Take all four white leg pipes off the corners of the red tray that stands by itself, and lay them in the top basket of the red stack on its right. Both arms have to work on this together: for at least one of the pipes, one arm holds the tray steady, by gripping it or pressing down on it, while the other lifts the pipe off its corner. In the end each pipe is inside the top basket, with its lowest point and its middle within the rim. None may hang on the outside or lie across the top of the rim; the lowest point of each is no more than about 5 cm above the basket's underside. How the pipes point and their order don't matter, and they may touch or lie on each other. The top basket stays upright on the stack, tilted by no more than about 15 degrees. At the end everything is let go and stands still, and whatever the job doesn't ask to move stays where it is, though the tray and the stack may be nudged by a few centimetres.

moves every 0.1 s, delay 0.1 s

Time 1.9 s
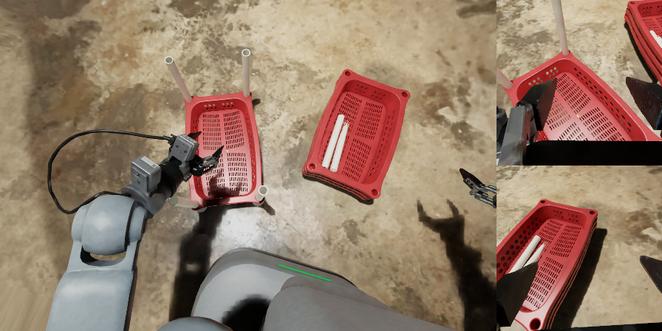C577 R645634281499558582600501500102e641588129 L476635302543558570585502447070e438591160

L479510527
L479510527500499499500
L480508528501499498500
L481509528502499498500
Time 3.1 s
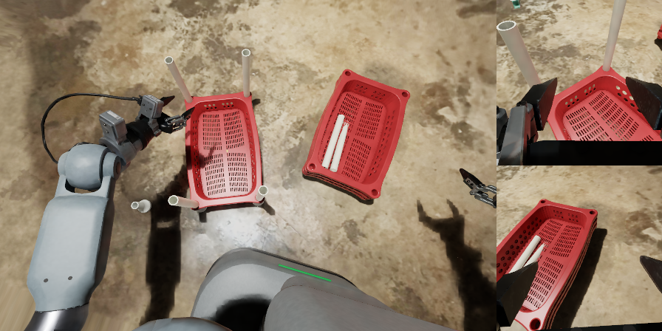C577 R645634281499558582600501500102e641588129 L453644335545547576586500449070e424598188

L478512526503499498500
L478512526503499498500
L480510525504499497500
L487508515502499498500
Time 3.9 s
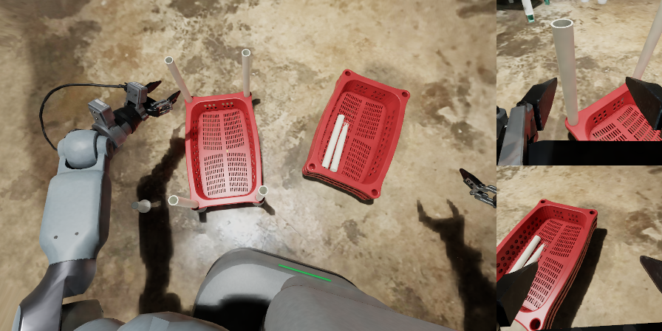C577 R645634281499558582600501500102e641588129 L440650351546538581587500450070e424603203

L495503506
L495503505
L496502506501499499500
L496502506
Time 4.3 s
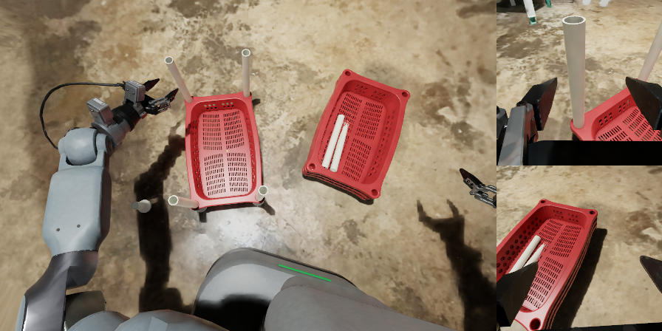C577 R645634281499558582600501500102e641588129 L438651354546536581587501451070e424604207

L496503505
L496502505
L496501505
L497502504501500499500
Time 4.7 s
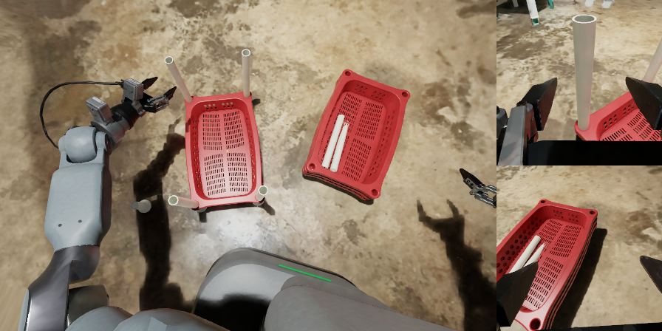C577 R645634281499558582600501500102e641588129 L436652356546535582587500451070e424604209

L499501502
L500502501
hold
hold
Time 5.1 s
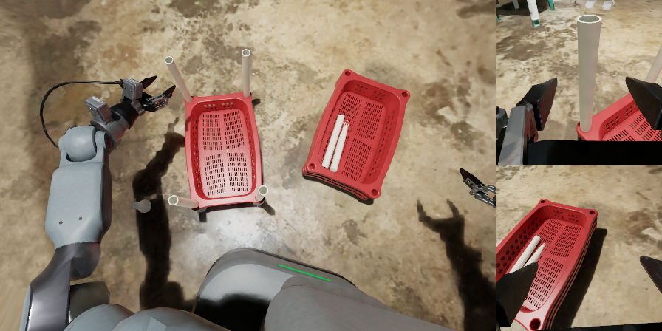C577 R645634281499558582600501500102e641588129 L436652357546534582587500451070e425605210

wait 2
L504502506
L507504512
L510507518
L511509521
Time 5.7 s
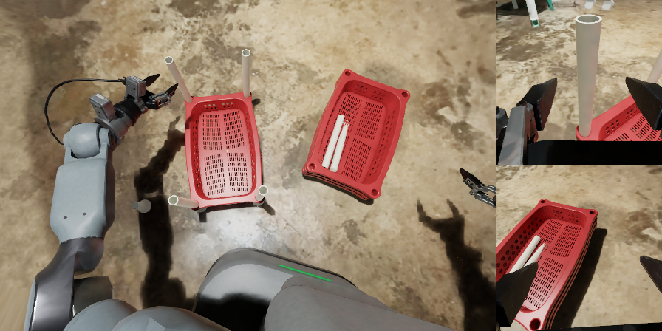C577 R645634281499558582600501500102e641588129 L438654360546534582587500451070e425606213

L510507520
L508506517
L505505512
L504505509
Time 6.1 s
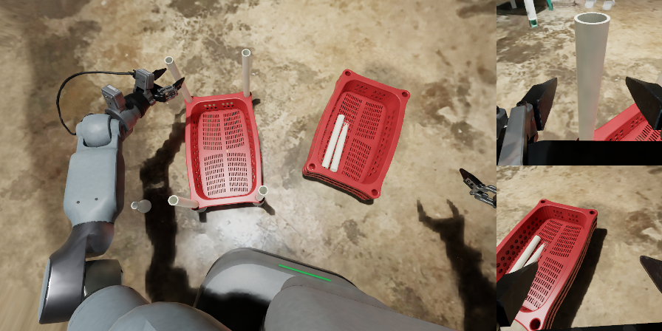C577 R645634281499558582600501500102e641588129 L442656367546534582587500451070e428608220

L502503505500500501460
L500501502500500501460
L499500500500500500460
L499500500500500500460
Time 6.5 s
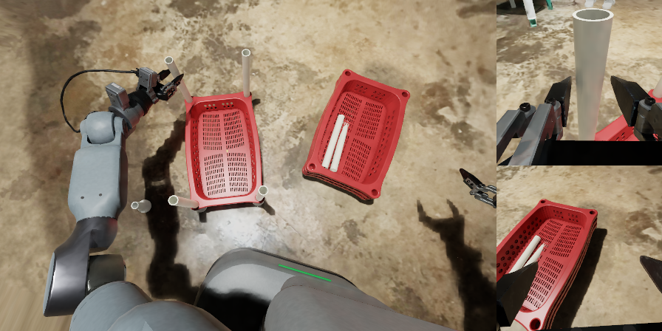C577 R645634281499558582600501500102e641588129 L443657368546534582587500451035e428608222

L499499500500500500470
L499499501500500500476
L499499501500500500476
L499499500500500500476
L500490500
L500481500
